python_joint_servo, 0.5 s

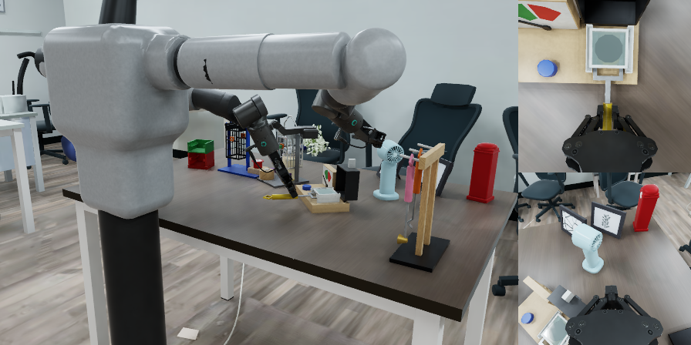R joints 112 85 -128 -123 106 5 -47, 495 -379 193, 84 -16 -52, -21 -98 -3, 0. L joints -75 0 96 -81 -119 39 49, 410 -177 45, 32 -33 -89, -72 -70 0, 13. Camera -606 -781 417, 79 56 -26, 58 -81 0
right.servo_j([1.949, 1.486, -2.227, -2.145, 1.857, 0.094, -0.821])
right.gripper.move(0.000)
left.servo_j([-1.306, 0.005, 1.681, -1.407, -2.073, 0.679, 0.854])
left.gripper.move(0.013)

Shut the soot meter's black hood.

right.servo_j([1.969, 1.299, -2.188, -2.008, 2.071, 0.225, -0.815])
left.servo_j([-1.295, 0.081, 1.686, -1.536, -2.093, 0.649, 0.912])
left.gripper.move(0.000)
